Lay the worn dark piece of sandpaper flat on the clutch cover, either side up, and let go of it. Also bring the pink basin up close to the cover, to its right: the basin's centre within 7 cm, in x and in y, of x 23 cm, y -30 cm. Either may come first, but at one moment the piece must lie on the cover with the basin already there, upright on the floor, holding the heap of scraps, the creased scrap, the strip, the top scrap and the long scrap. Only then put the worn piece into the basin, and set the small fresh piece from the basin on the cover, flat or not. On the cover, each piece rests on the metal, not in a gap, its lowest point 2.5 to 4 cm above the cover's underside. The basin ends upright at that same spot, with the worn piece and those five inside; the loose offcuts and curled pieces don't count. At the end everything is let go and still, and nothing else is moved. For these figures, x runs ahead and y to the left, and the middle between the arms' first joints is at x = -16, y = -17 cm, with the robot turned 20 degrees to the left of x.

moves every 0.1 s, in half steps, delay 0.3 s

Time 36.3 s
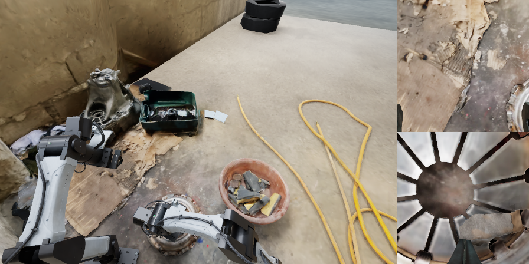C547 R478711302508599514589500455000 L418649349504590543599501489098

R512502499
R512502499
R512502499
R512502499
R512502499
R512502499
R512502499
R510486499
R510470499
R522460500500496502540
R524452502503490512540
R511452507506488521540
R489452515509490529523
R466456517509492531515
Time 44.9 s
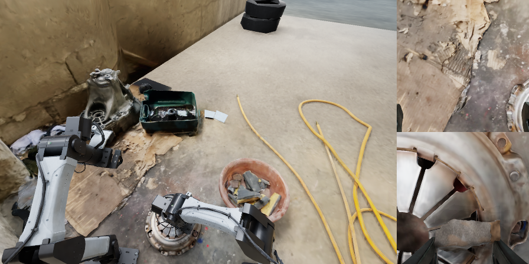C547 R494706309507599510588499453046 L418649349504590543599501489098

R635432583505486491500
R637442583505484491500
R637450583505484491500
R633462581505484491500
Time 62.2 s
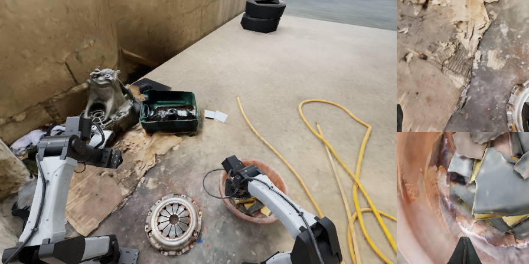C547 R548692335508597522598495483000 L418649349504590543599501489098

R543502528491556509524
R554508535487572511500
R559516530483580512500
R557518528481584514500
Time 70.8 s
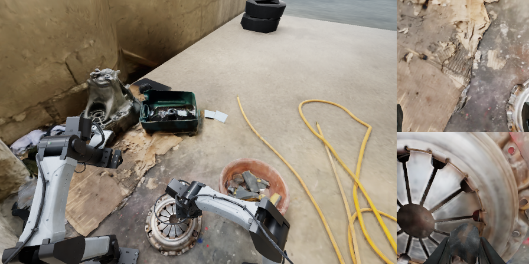C547 R494705315489599506599510513025 L418649349504590543599501489098

R486514497
R489514495
R489508495
R489504495
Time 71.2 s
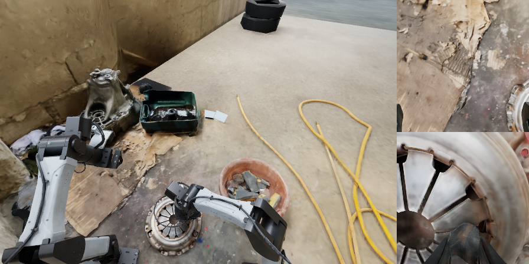C547 R493709315488599507598511515025 L418649349504590543599501489098

R489502495
R491500495
R493502495
R496502496
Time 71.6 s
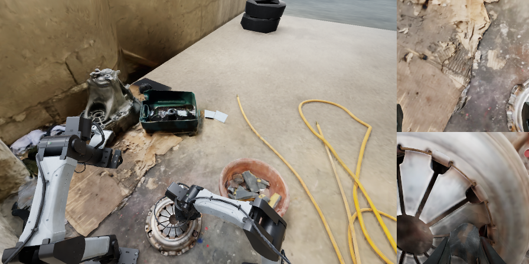C547 R492710315488599507598511515025 L418649349504590543599501489098

hold
hold
hold
hold
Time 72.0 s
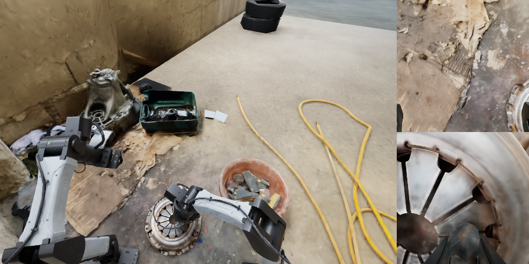C547 R491711315487599507598512516025 L418649349504590543599501489098

R500498500500500500514
R500498500500500500513
R500498500500500500508
hold
hold
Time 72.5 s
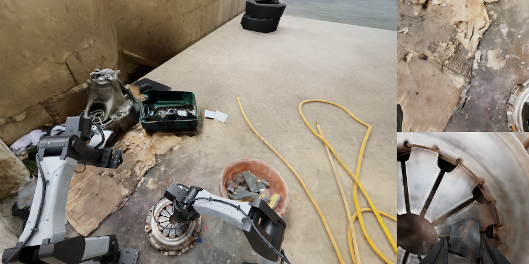C547 R491711315487599507598512516033 L418649349504590543599501489098

hold
R500482500
R500466500
R496428498
R491396495
R491382487
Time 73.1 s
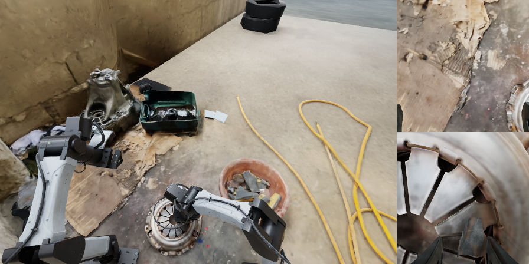C547 R491711315487599507598512516037 L418649349504590543599501489098

R498382478
R507402473
R510416475
R512438481
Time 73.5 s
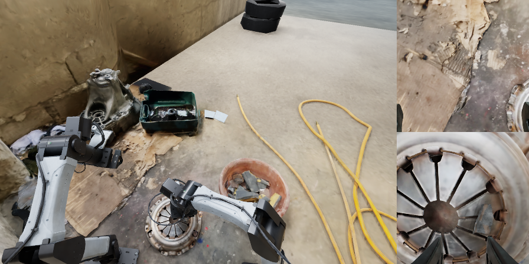C547 R488701315486599507598513518037 L418649349504590543599501489098

R513452487500506500500
R511464493502506500500
R510468497502506502500
R506468499504506504500
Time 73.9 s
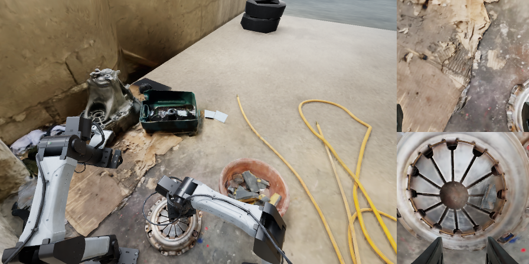C547 R487690311487599506597512519037 L418649349504590543599501489098

R504470502505506506500
R502470504505506506500
R502470504505504506500
R502472504505504506500
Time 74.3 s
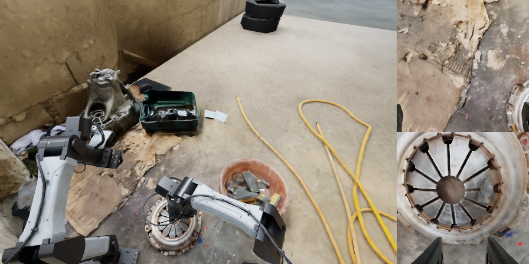C547 R488689310489599505598510519037 L418649349504590543599501489098

R502478504504502504500
R502490504
R500500504
R500504504
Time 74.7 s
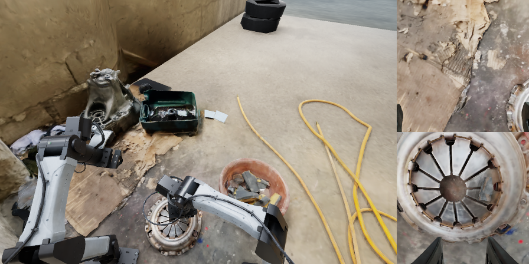C547 R488686310486599506598512517037 L418649349504590543599501489098

R500504502
R500504502
R500506502
R498506502
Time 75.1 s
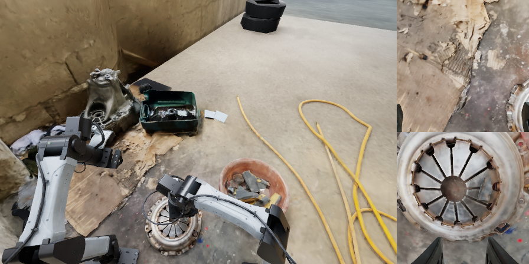C547 R488685311486599507598513517037 L418649349504590543599501489098

R498506500
R500506500
R500506500
R498506500
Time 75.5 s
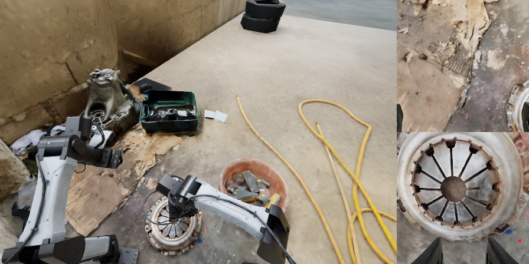C547 R488685311486599507598513517037 L418649349504590543599501489098

R498506500
R498504500
R500506500
R500504500
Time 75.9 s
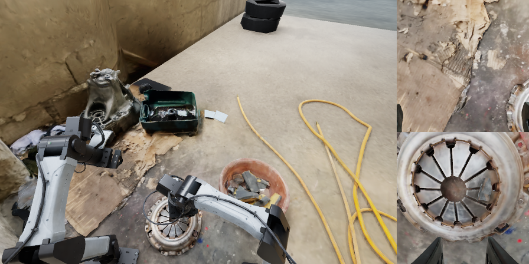C547 R488685311486599507598513517037 L418649349504590543599501489098

hold
hold
hold
hold
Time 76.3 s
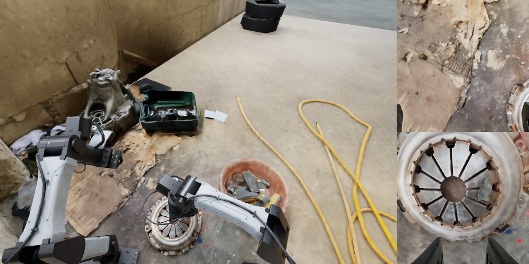C547 R488685311486599507598512517037 L418649349504590543599501489098

done
